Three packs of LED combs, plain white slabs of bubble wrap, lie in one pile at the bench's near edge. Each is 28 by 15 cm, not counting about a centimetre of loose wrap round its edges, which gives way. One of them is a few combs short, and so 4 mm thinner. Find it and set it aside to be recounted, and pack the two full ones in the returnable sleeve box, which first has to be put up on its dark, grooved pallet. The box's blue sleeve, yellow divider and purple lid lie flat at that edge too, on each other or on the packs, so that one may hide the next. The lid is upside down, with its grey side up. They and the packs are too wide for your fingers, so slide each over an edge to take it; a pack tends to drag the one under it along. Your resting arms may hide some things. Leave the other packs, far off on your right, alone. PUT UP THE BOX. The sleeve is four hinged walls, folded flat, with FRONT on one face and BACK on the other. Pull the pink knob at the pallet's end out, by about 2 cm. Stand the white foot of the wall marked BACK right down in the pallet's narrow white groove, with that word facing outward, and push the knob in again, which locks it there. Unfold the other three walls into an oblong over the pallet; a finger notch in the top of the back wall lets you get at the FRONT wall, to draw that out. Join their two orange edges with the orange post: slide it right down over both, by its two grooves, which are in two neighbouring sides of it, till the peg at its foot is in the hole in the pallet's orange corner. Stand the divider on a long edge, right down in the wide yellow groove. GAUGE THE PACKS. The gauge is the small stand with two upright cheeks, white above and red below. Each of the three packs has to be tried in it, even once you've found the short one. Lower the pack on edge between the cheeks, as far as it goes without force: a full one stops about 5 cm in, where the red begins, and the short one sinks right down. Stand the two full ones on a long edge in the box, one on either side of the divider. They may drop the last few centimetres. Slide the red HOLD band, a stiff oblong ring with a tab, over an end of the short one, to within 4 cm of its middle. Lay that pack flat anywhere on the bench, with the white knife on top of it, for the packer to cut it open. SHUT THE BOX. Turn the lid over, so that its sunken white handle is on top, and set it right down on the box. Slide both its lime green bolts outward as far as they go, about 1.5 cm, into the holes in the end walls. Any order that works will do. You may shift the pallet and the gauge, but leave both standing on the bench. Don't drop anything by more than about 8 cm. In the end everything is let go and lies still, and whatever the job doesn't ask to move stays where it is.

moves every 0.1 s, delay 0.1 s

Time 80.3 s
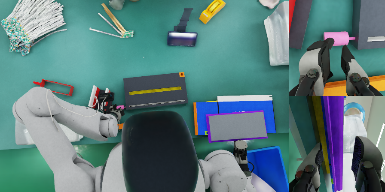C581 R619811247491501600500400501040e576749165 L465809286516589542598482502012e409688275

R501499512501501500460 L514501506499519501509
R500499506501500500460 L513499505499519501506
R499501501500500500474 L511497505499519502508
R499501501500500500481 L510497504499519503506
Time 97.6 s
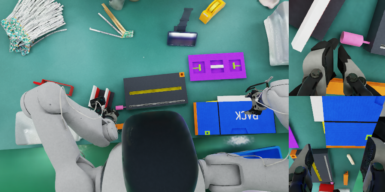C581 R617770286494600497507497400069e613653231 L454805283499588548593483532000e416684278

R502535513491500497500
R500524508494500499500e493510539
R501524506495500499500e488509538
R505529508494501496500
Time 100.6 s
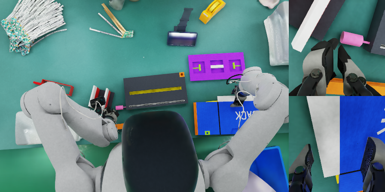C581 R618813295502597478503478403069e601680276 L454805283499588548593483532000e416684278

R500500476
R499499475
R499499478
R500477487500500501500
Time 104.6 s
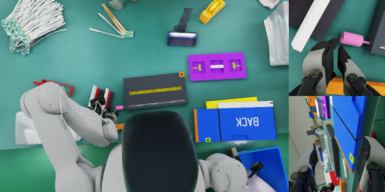C581 R606802234495529596500596471057e580714151 L454805283499588548593483532000e416684278

R498516508503502499500
R498512506503501499500
R497510505e485520504
R496509504502501500500e481519504
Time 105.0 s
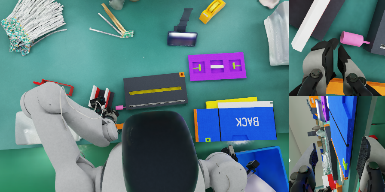C581 R604809237496526597501597474057e574724152 L454805283499588548593483532000e416684278

R500506504502503499500
R499505503
R500505503
R499505503502500500500e488514505
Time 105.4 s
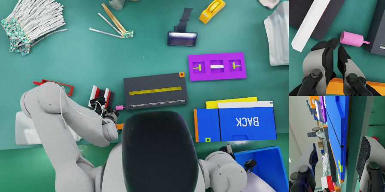C581 R604811238499524597501597476057e569730153 L454805283499588548593483532000e416684278

R498505503e484516506
R501504502
R501501501
hold
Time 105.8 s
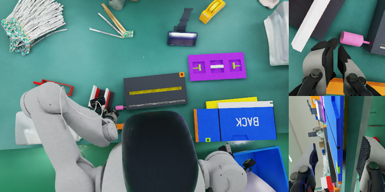C581 R604812238499522597501597478057e566733154 L454805283499588548593483532000e416684278

hold
hold
R500501509505500500475
R500502516510500499475
R500503518511500500484
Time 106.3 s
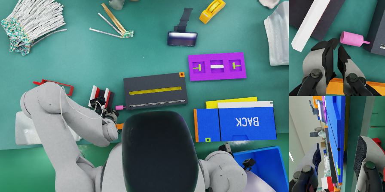C581 R604812241499516599501599484035e566736156 L454805283499588548593483532000e416684278

R500502513507499500500e492523514
R500502511503499500494e486518512
R503500509502502500495
R501500508
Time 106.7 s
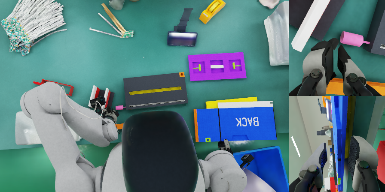C581 R603813246498509600501600491028e564744160 L454805283499588548593483532000e416684278

R501500507502500500500
R501500507e490511509
R501500507e487512510
R502500505
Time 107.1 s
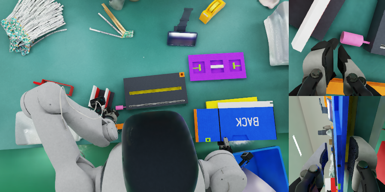C581 R603813248498508600501600492028e562746162 L454805283499588548593483532000e416684278

R501499504501501500473
R500500503501500500473
R500500502501500500485
R500500501500500500490e495504503
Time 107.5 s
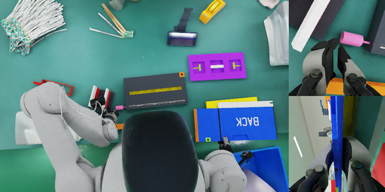C581 R603813249498507600501600493011e560748163 L454805283499588548593483532000e416684278

R501499501500500500490e495503503
R501499501500500500490
R500500500
hold
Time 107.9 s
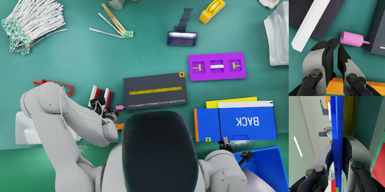C581 R603813249498507600501600493011e559748163 L454805283499588548593483532000e416684278

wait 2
R505489496500501499490
R510479493
R515479481497502497490
R517486472495503496490
R518490467495504496490
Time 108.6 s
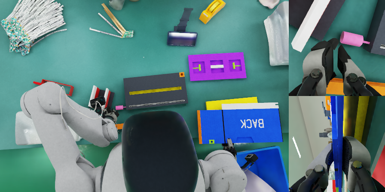C581 R609807243501510599504599490011e559743160 L454805283499588548593483532000e416684278

R511493479497502498490
R511492479497501497490
R514488474496502496490e495489494
R518486468495503495490e495487493
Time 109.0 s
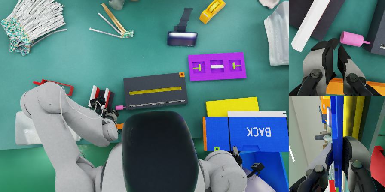C581 R614803233504515599508599485011e558738157 L454805283499588548593483532000e416684278

R512490478496502497490
R515483472495501494490
R521473463493500492490
R525462460490498488490
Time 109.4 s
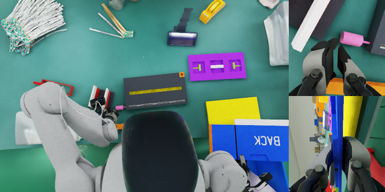C581 R621796221508521597515596478011e558731154 L454805283499588548593483532000e416684278

R523456466490495487490
R518452478490492486490
R514453488490489486490
R508456499491486487490
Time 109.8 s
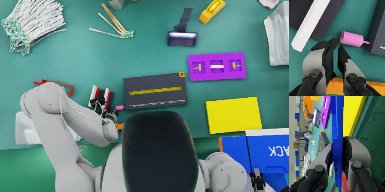C581 R629778212503533594535588468011e560718149 L454805283499588548593483532000e416684278

R505460506491486488490
R501464513492485488490
R499467515492484489490
R497470518493483489490
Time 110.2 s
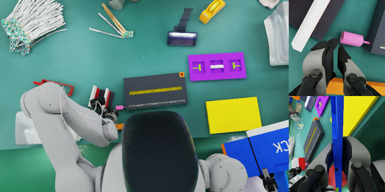C581 R629765215492542590553578468011e563708148 L454805283499588548593483532000e416684278

R495472520493483489490
R493474522493483490490
R492475523492483490490
R492477523493483490490
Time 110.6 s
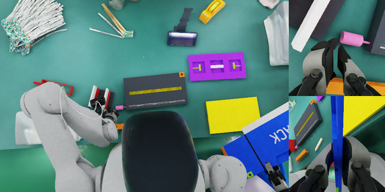C581 R626753224477554581573565477011e569699148 L454805283499588548593483532000e416684278

R491478523493483490490
R490479523493483489490
R489479523493483489490
R488481523493484490490
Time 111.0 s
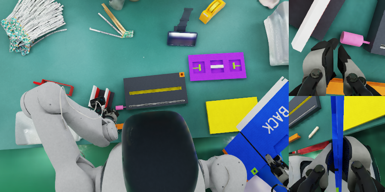C581 R622745233468564570585552491011e575691150 L454805283499588548593483532000e416684278

R487482523493484490490
R486483523493483489490
R486483523493483489490
R485484523493484489490
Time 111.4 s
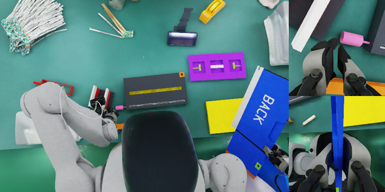C581 R616738242465575556592538507011e582683153 L454805283499588548593483532000e416684278

R483485523493484489490e516473514
R482486523494483489490e516472515
R481487522493483489490
R480488523494483489490
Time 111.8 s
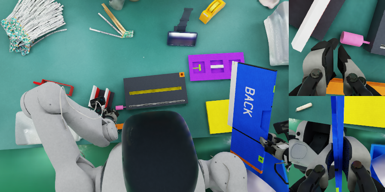C581 R610732249466584543594526523011e587675158 L454805283499588548593483532000e416684278

R480489523494483490490
R478491523494483490490
R477492522494483489490
R475494522494483490490e514473528
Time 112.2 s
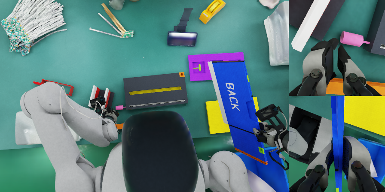C581 R600728259472592527588513545011e595666167 L454805283499588548593483532000e416684278

R474495523494483490490e513471532
R472497522495483490490
R471499522495482491490
R481500514497489495490
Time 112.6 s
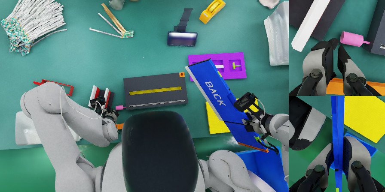C581 R589726268481597515576505565011e600657179 L454805283499588548593483532000e416684278

R481501514498489495490
R476502518497486493490
R480502514497489495490e502482529
R480504514498489496490e499483529
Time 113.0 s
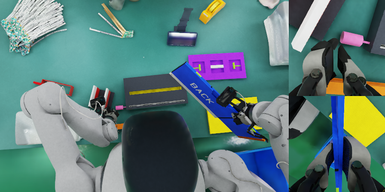C581 R581727273486599509565502576011e603651191 L454805283499588548593483532000e416684278

R475505518498486494490
R479505514498488495490
R479507514498488496490
R475509518499486495490
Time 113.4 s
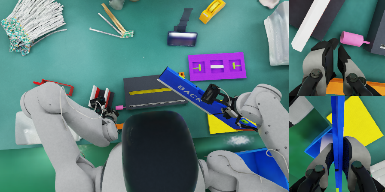C581 R573728277491599506553500585011e602645202 L454805283499588548593483532000e416684278

R477508515499488496490
R478510515499488497490
R475513518499486496490
R478512515499488496490
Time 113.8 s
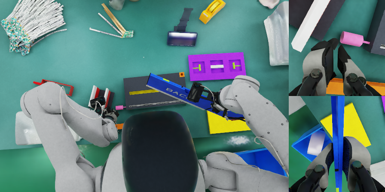C581 R562733284496600504534498594011e599641217 L454805283499588548593483532000e416684278

R479514515499488496490
R477517518500486496490
R480516514500488497490
R482518514500487497490
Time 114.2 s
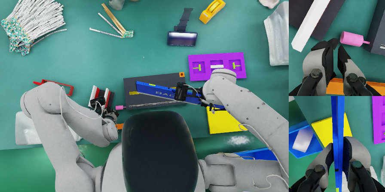C581 R553739290500600503517497599011e594640232 L454805283499588548593483532000e416684278

R481521518500485496490
R483518513500488497490
R486518510500489497490
R488518510500490497490
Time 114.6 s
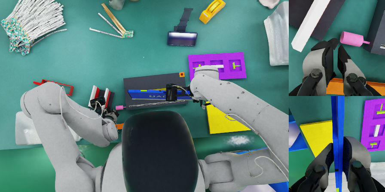C581 R547746295504600505498495600011e589640243 L454805283499588548593483532000e416684278

R489517509500491498490
R492513508501493499490
R495511504500497499490
R498510502
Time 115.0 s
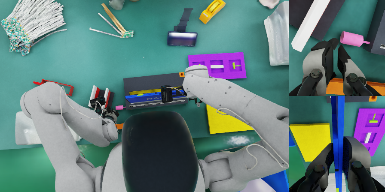C581 R544752298506600505489495599011e586642250 L454805283499588548593483532000e416684278

R499509501
R499507501
R500507501
R500507501
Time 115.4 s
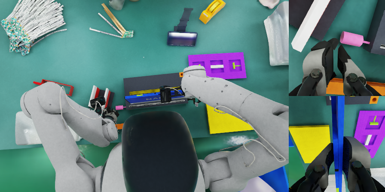C581 R543755298506600505489495599011e585643253 L454805283499588548593483532000e416684278

R500506500
R500506500
R500505500
R501503500
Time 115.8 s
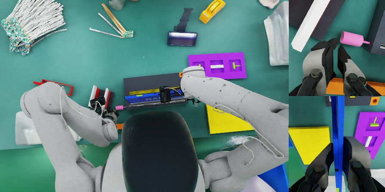C581 R543757298506600505489495599011e585644254 L454805283499588548593483532000e416684278

hold
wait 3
R498506498
R496512496499500500490
R497511495
